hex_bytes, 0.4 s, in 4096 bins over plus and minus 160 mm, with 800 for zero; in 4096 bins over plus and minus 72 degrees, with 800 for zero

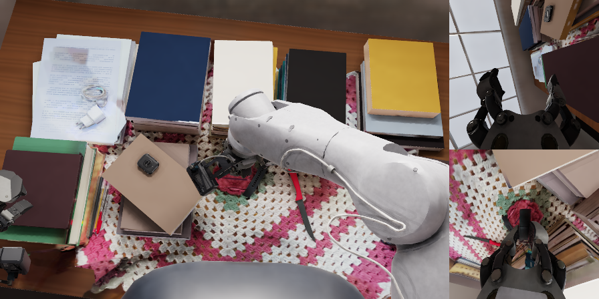R 15 919 237, -18 98 -11, -51 0 86, 20. L -372 736 144, 59 34 74, -21 94 -27, 95. Camera 1001, 0 96 29, 100 0 0

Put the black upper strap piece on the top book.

B4F8B76C573080FBC7ECD80080080080080080035C
